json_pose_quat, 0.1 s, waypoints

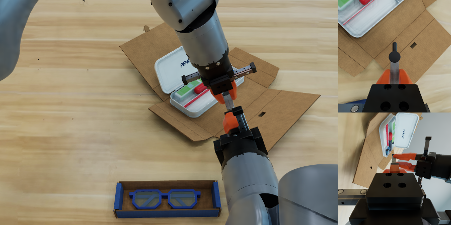R 286 -71 135, 94 0 -33, 30 40 86, 17. L 370 -72 114, 16 -37 -92, 13 -91 39, 14. Camera -62 19 521, 69 4 -72, 4 -100 -1
{"right": {"position": [0.286, -0.071, 0.135], "rotation": [0.486, 0.447, 0.682, 0.316], "gripper": 0.017}, "left": {"position": [0.370, -0.072, 0.114], "rotation": [0.193, 0.976, 0.078, 0.068], "gripper": 0.014}}

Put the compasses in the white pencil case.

{"right": {"position": [0.291, -0.072, 0.131], "rotation": [0.485, 0.447, 0.683, 0.314], "gripper": 0.000}, "left": {"gripper": 0.000}}
